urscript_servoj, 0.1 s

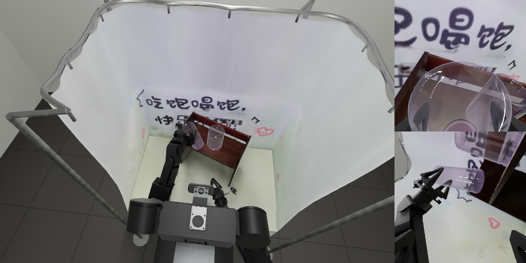R joints 14 16 28 -94 -74 39 -14, 302 -65 285, 79 45 41, 49 -8 -87, 100. L joints 24 -2 -13 114 22 15 -59, 511 86 459, 89 -37 -25, -29 -90 32, 64. Camera -187 0 1461, 57 4 -82, 10 -99 2
servoj([0.2531, 0.2843, 0.4917, -1.6377, -1.2935, 0.6793, -0.2486]) # right
rq_move(0) # right
servoj([0.4125, -0.0320, -0.2305, 1.9879, 0.3922, 0.2556, -1.0342]) # left
rq_move(91) # left

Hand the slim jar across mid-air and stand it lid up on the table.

servoj([0.3123, -0.0007, -0.1629, 2.0804, 0.4985, 0.2768, -0.9921]) # left
rq_move(116) # left
